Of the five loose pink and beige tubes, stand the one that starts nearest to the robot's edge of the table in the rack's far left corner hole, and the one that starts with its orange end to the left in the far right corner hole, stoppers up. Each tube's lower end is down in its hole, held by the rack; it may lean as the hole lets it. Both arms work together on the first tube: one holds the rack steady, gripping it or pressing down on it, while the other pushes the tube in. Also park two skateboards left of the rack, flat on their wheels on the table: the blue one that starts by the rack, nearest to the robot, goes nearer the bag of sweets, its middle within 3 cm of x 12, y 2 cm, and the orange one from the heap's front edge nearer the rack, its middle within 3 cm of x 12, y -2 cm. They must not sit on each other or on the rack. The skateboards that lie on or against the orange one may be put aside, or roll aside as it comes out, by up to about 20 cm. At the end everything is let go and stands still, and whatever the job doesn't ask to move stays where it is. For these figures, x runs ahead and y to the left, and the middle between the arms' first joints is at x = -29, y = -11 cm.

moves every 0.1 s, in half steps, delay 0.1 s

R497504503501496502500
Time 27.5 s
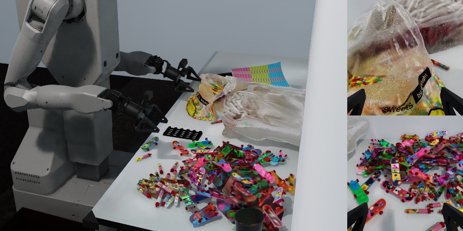C524 R491687642588536470467501406089e342678699 L529690759588536470459529414089e382676821

R497502511501490502500
R491510518497478505493
R485516520496470508493
R482520521497466509489
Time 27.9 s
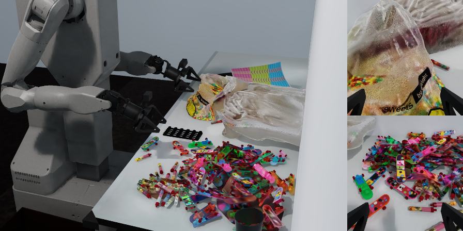C524 R490689644590538478476499403084e339677693 L529690759588536470459529414089e382676821

R482522521497464509494
R482522527497464509490
R480522523495464510494
R481520525495464510489
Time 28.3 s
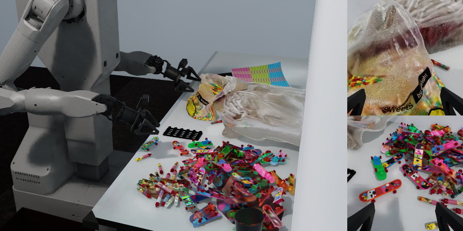C524 R486694648590544499501496400071e333674677 L529690759588536470459529414089e382676821

R483520525497464509493
R483520525497464509491
R482522527497462509495
R482520527497462509500
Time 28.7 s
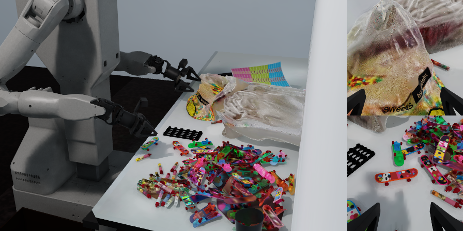C524 R483698651585550516522494403060e330670663 L529690759588536470459529414089e382676821

R483520525496464508500
R485518524496464508500
R484520527497464509500
R485520524495464510500
